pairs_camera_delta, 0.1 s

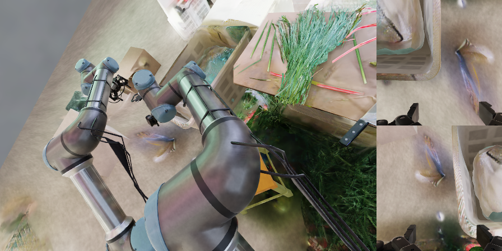R -116 -36 961, 13 40 91, 67 -71 22, 87. L -389 -199 1251, 47 34 82, -54 84 -4, 87. Camera 1134, -56 -39 -73

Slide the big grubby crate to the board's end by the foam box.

R: position x=-3 y=+0 z=-2 rotation rx=+0.1 ry=-0.1 rz=-0.2 grip=+1 | L: position x=+0 y=+0 z=+0 rotation rx=+0.0 ry=+0.1 rz=+0.0
